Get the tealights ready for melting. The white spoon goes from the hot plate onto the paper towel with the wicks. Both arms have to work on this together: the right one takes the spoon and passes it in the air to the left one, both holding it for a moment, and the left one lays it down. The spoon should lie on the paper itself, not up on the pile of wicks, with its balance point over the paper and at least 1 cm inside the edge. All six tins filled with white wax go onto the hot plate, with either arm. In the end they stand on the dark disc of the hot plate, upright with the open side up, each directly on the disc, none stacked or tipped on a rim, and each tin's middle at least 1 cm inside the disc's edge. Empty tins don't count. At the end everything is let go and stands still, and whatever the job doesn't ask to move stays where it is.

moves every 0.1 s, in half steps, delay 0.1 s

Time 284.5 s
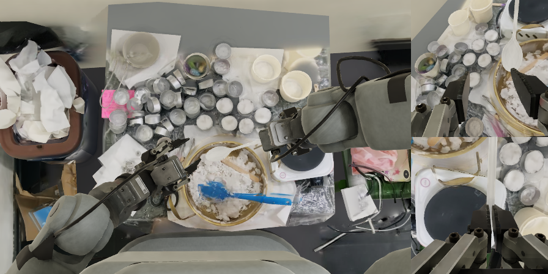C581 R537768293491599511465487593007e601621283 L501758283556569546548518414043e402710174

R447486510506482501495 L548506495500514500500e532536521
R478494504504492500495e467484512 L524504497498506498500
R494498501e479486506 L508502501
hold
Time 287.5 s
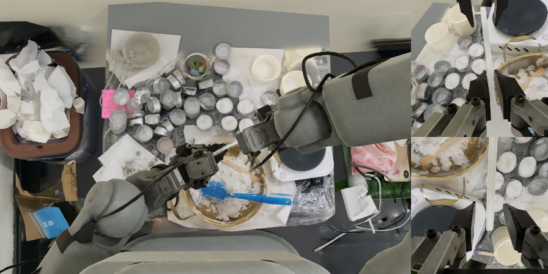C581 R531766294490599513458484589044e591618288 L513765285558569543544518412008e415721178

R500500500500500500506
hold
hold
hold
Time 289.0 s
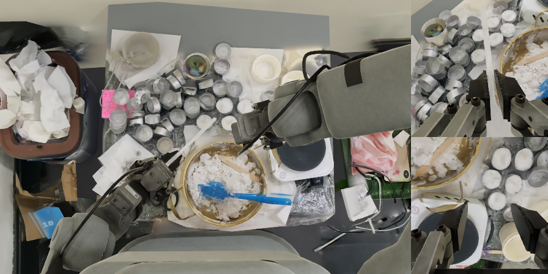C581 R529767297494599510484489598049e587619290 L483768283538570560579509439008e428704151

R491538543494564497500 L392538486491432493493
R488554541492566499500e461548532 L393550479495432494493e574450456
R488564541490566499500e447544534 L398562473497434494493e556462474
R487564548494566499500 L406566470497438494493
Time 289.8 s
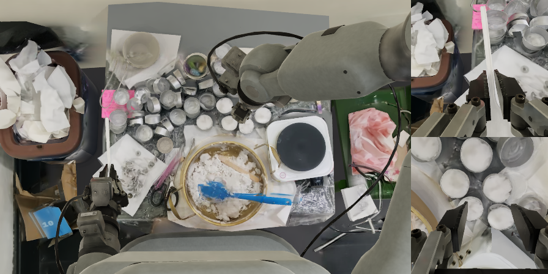C581 R524787312498600499566502575049e579638298 L447788278490571569599501513008e451695141

R502516516500514500500 L494516501
R499506510502506500500 L500506500e482504502
R497500506 Le480502502
R498500504
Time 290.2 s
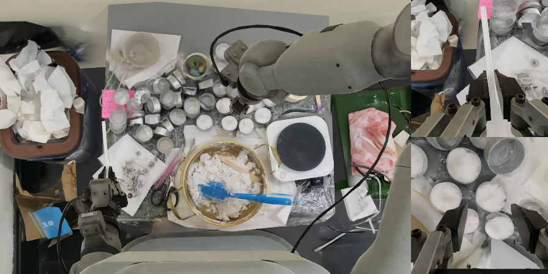C581 R524789313498600499570503571049e578640299 L446790278489572569599501515008e449697142

R498500504
R499500506
hold
hold
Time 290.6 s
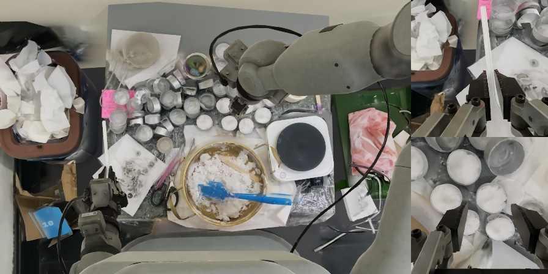C581 R524789313498600499571502571049e578640299 L447790278489571569599501515008e448697142

hold
hold
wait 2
R500508500 L500510500
R500514502 L500518500
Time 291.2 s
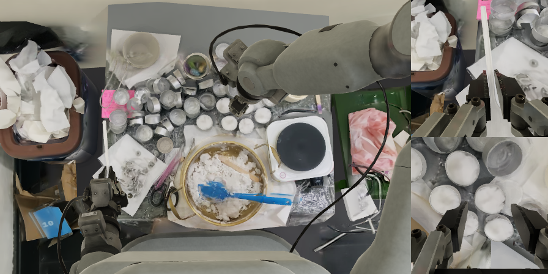C581 R524789314498600500571502571049e577641299 L447790278489571569599501514008e446698142

R502528500 L500532498e449514512
R500536498 L500540498e433518517
R500532496 L502532498
R500522496 L504522498
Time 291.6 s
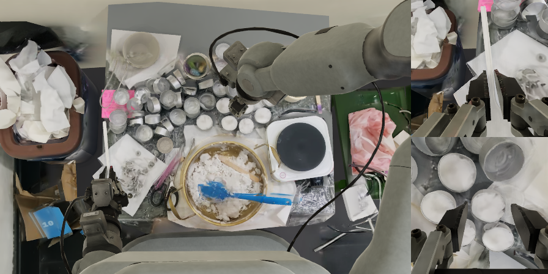C581 R524795314498600500571502571049e576644300 L446796278489571569599501515008e439700145

R500512498 L500510498e471502507
R500506498 L502504498e470500505
hold
R500502496
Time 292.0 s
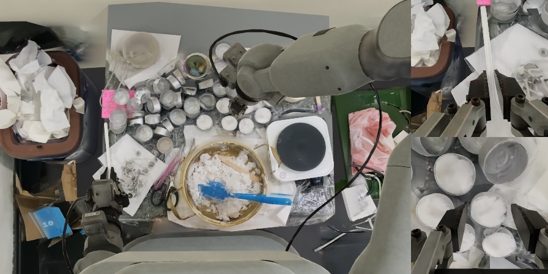C581 R524796315498600500571501570049e575646300 L447797278489571569599501514008e436700146

R500502496
R500502496
R500502496
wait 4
R500500500500500500460 L498500500500502500514
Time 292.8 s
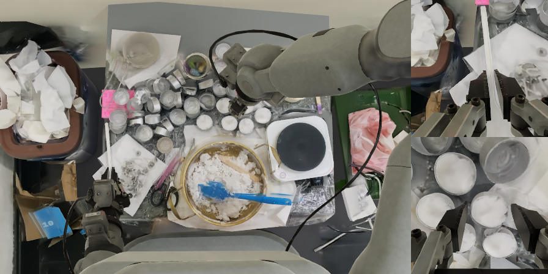C581 R524796314498600500571502571049e575646300 L447797278489571569599501514008e435700146

R500500500500500500460 L498500500500502500509
R500500500500500500462 L500500500500500500506
R500500500500500500463
R500500500500500500463
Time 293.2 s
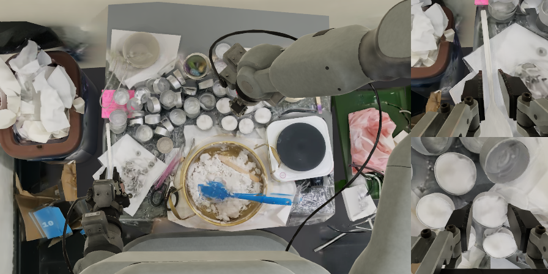C581 R524796314498600500571502571039e575646300 L447797278489571569599501514016e434700146

R500500500500500500463
R500498500
L498498500
R500484500 L500486498e452492505
R500472502 L500474496e440486504
R502456502 L511450489
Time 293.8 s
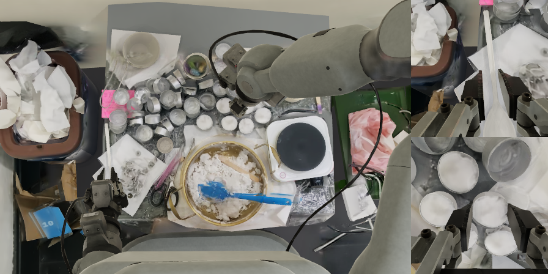C581 R524794314498600500571502571039e576643300 L445795278488571569599502515016e431698145

R504448500 L512436477
R516446482500496498490 L510426465
R528448465500492498490e514438484 L508420461e461428472
R555454432498486498490e526432477 L507438469e460442482
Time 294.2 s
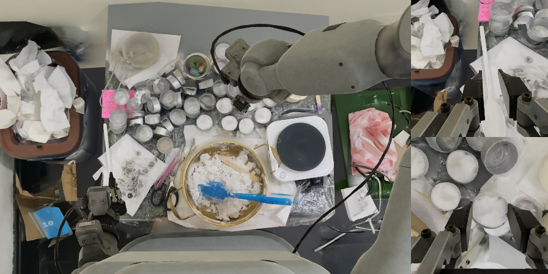C581 R527784311498600500569501572039e581635297 L446781272488571569599502515016e426690142

R571458416500482500490 L510458481
R581466397498482498490 L507482489
R579472391498480500490 L504494496
R575484397498480500490
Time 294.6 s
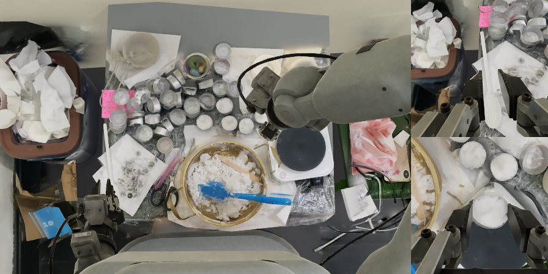C581 R542777294498600501558500582039e589625292 L447776270489571569599501514016e421683140

R572496402498484500490e533478474 Le484498504
R551502430498490500490e519488486 Le483498506
R537502452498494498490 L504498500
R516500482
